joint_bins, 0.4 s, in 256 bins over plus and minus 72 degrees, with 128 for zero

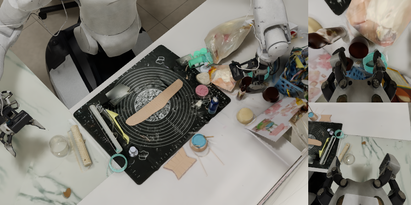R joints -105 -62 137 -113 -32 -45 64, 355 -451 204, 75 30 -59, 38 -92 1, 120. L joints 5 -35 29 -65 92 -45 21, 419 414 34, 2 -19 -98, -96 29 -7, 78. Camera 952 -301 1424, -40 21 -89, 46 89 0

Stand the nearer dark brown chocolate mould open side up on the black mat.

128 128 128 128 128 128 128 255 125 125 136 129 122 132 127 79
